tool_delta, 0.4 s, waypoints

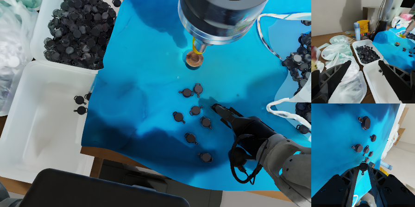R 158 705 151, -49 58 65, -64 -75 19, 24. L -399 523 231, 47 59 66, 82 -2 -57, 82. Camera 740, 0 97 23, 100 0 0

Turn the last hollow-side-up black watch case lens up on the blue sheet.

R501499501500501407497
